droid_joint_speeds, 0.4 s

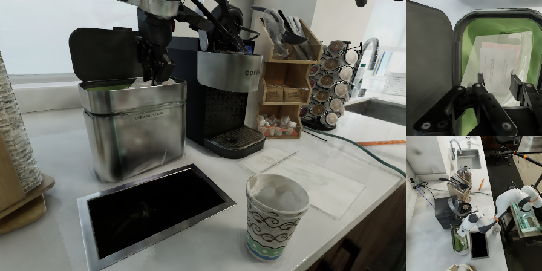R joints 20 41 4 -63 -16 123 -68, 786 287 214, 38 -2 -93, -92 -12 -37, 39. Camera 277 486 319, 74 -53 -41, -57 -82 5

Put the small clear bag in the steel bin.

[0.01, 0.00, -0.01, 0.00, 0.01, 0.00, 0.00, 1.00]
